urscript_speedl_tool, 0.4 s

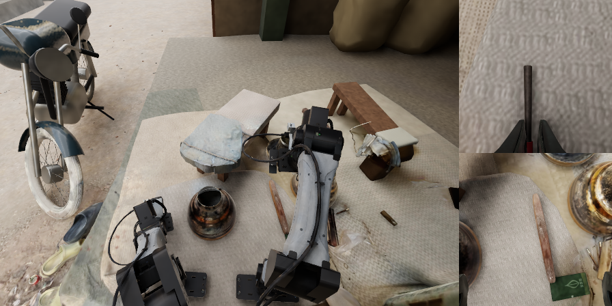R 189 490 388, 2 89 46, 100 0 -5, 98. L -271 791 345, -16 81 57, 96 -1 29, 12. Camera 802, 0 74 67, 100 -1 0

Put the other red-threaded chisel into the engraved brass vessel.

speedl(in_tool([0.000, 0.000, 0.000, 0.00, 0.00, 0.00]), a=5) # right
rq_move(0) # right
speedl(in_tool([0.068, -0.013, -0.035, 0.08, 0.17, 0.02]), a=5) # left
rq_move(254) # left
